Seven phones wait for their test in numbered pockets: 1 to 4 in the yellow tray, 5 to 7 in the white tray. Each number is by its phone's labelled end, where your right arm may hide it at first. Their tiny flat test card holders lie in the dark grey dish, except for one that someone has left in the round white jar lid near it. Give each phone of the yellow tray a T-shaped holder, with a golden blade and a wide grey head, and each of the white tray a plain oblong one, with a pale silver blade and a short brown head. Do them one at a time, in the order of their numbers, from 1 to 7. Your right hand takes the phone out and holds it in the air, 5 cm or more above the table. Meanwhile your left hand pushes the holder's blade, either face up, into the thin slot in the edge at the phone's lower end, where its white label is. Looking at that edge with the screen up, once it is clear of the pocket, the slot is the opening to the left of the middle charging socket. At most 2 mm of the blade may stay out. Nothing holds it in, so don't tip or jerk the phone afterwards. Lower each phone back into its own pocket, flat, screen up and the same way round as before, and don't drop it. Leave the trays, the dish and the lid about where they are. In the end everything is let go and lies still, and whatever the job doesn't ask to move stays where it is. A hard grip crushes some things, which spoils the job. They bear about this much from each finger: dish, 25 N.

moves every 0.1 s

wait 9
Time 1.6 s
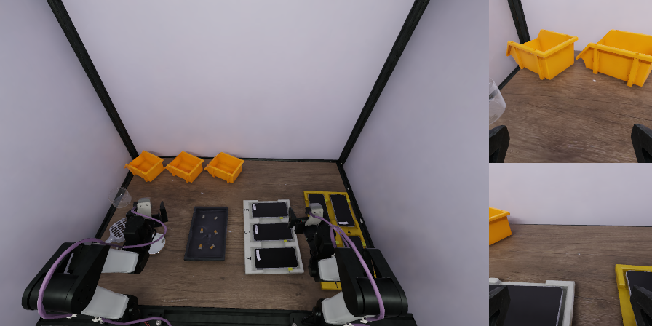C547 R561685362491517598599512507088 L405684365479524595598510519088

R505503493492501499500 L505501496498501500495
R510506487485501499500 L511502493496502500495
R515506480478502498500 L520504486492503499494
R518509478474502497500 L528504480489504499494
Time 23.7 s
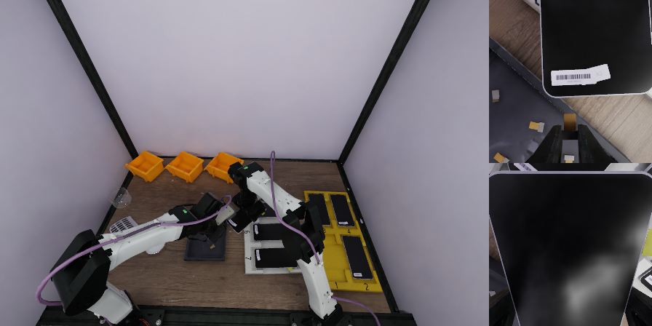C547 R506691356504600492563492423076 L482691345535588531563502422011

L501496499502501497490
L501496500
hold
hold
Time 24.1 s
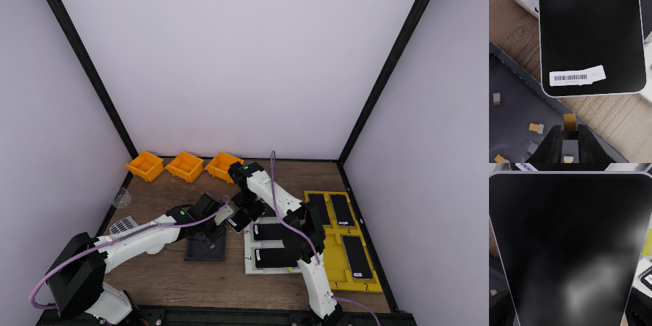C547 R506690356504600493563492423076 L482690345538587532562502422011

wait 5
L500501500
L501501501499499501490
L502500502
L503499503499498501490
L504499504498497501490
L505498505498497502490
L507498506498497502490
L507497507498496502490
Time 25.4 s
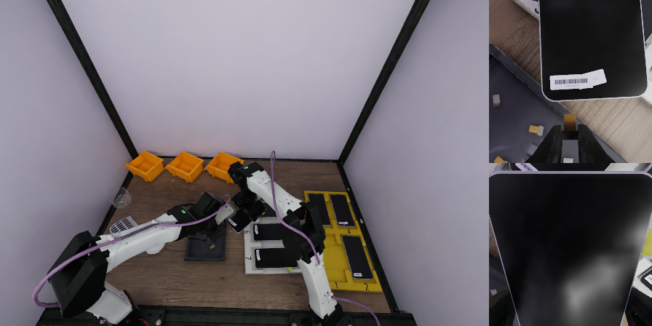C547 R506690356504600493563492423076 L483690346538587531562501422011

L506497505498496502490
L504498504498496502490
L503498503498497502490
L502498504499497502490
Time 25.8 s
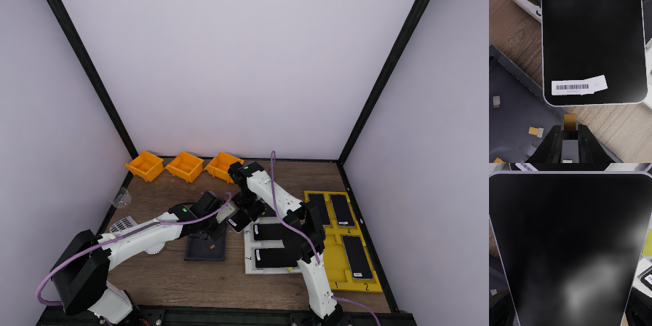C547 R506690356504600493563492423076 L483689346537587531563500423011

L502498504499497502490
L503499503
L502499503
hold
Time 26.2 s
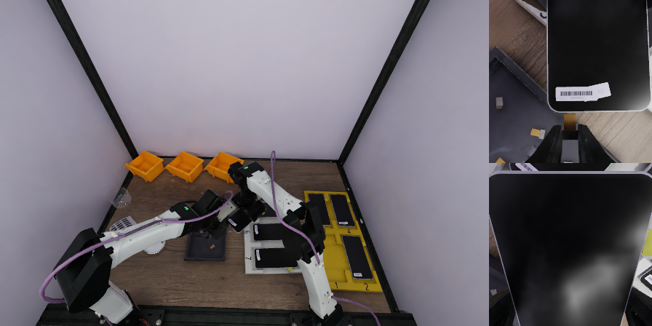C547 R506690356504600493563492423076 L484689347536588531565501424011

hold
hold
hold
hold
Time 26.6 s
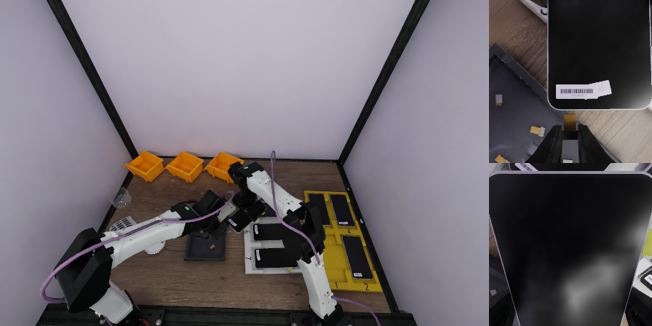C547 R506690356504600493563492423076 L484689347535589531566501425011

hold
L500500499501502499490
L499500498
L498501496501503499490
L497501495502503498490
L496501494502504498490
L495502493503504498490
L496500493503504498490
L497499494503504497490
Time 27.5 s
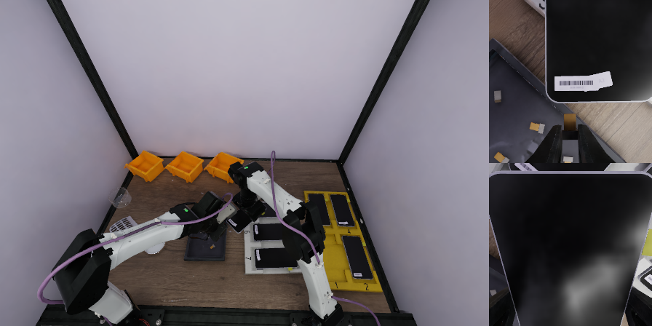C547 R506690356504600493563492423076 L483690346534589531565501424011

L498498496503504497490
L498499496502504498490
L499499496502503498490
L499499496502503498490
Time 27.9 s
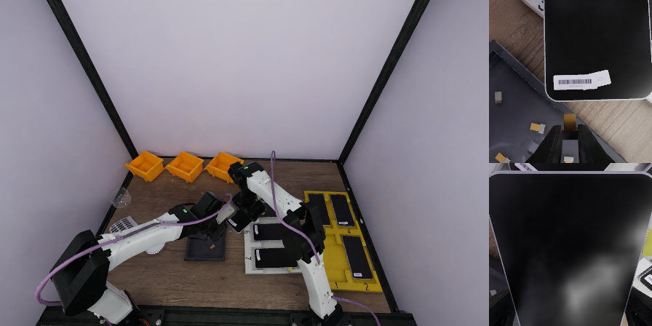C547 R506690356504600493563492423076 L482690346535588532564502423011

L499499496501503498490
L500498498
L501499500
L501500500
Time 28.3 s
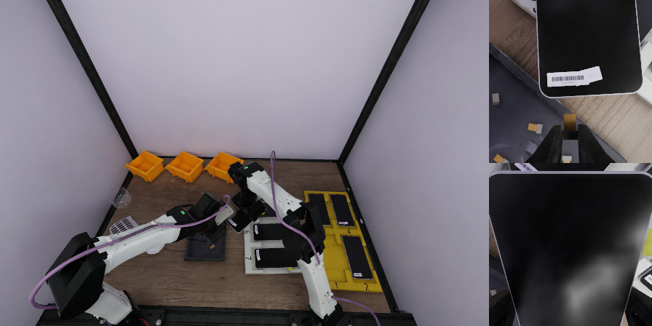C547 R506690356504600493563492423076 L483689345538587532562502421011

hold
hold
L499502500
L499502500
hold
L499502500
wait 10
L500501500
L501501501500499501490
L501501502499498501490
L502500503499497501490
L503499504499497501490
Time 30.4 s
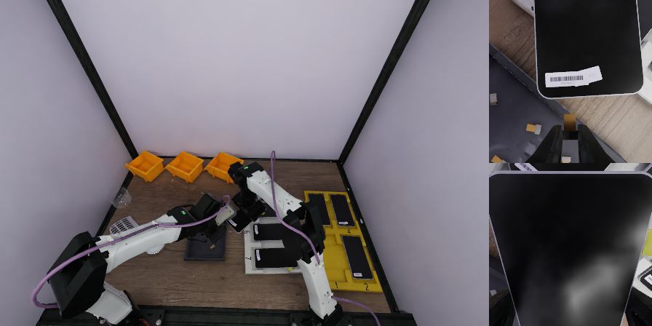C547 R506690356504600493563492423076 L483690345538587531562501422011

L505497505499497501490
L506494507499497501490
L507491508500497501490
L507489508501497500490
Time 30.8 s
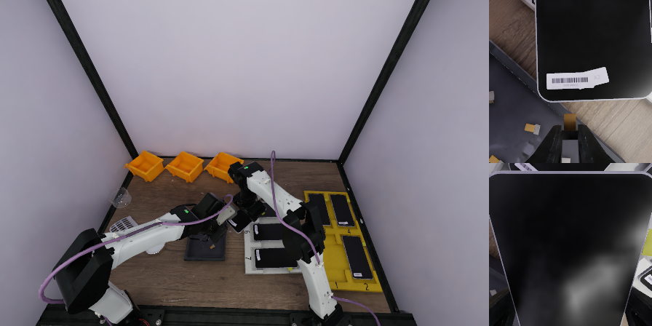C547 R506690356504600493563492423076 L483692345535589530564500423011

L505489506
L504491505
L504491505
L504491505
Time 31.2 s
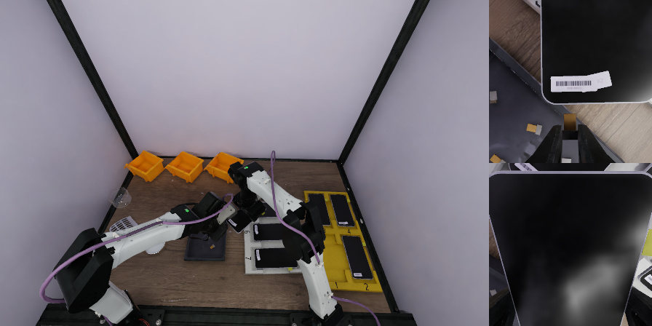C547 R506690356504600493563492423076 L483691346535589530565500424011

L504491505
L503494502
L502498500
hold
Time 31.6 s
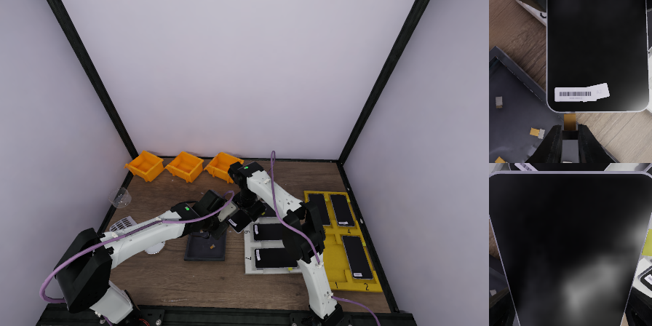C547 R506690356504600493563492423076 L484689347535588532565501424011

L500502499
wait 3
R498500499
R497500498
R496500498500499500490
R495500497
R496500498
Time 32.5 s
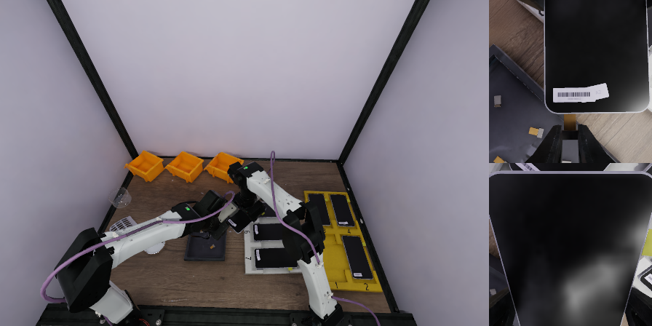C547 R506690356504600493563492423076 L484689347535588531565501424011

R496500498
R497500499
R498500499
R498500499
R498500499
R498500499
R498500499
hold
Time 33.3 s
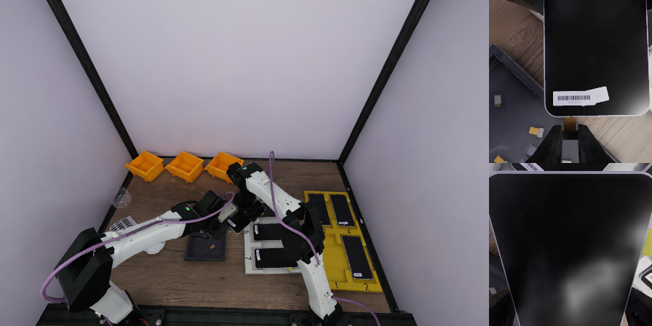C547 R505690355504600493564492423076 L484689347535588531565501424011

hold
hold
R501500502
R501500502
R501500502
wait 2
L501500500
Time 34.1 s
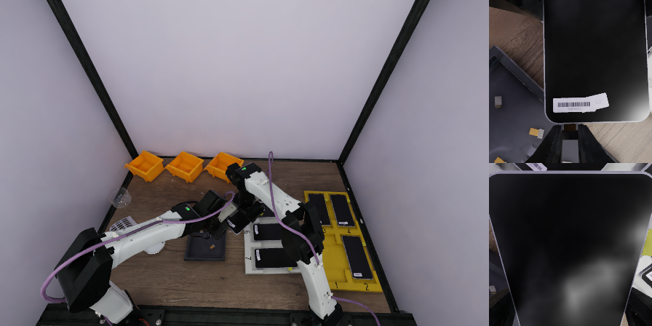C547 R505690355504600493564492423076 L484689347535588532565501424011

L501500501
L502500502
L503500503
L503500503
L504499504
L504499504
L504499504
L503499503
L503499503
L503499502
L503499502
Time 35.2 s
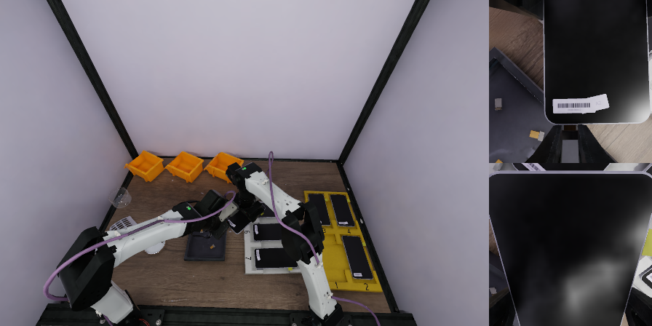C547 R505690355504600494563492423076 L485689348535588532566501424011

L502499502
L501498501
hold
R499500498
